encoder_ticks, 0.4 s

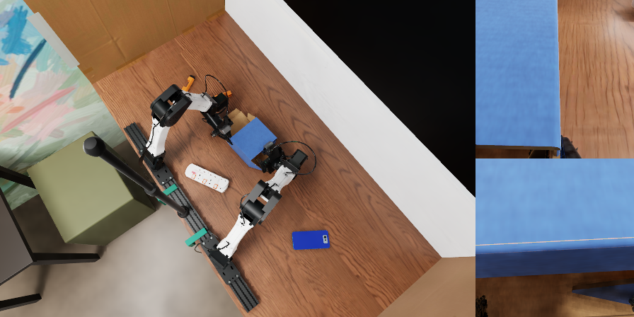R joints 15 135 93 -30 -55 -69, 428 2 39, -4 83 -55, 100 5 1, 75. L joints 6 118 61 -38 71 94, 333 131 72, 8 -94 -34, -100 -9 2, 2. Camera 56 -272 1349, 19 24 -95, 81 -59 1
2216,3582,3102,1711,1418,1259,75,2121,3386,2744,1612,2853,3120,2

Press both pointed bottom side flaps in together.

2168,3569,3118,1602,1390,1162,76,2119,3380,2736,1624,2855,3128,0
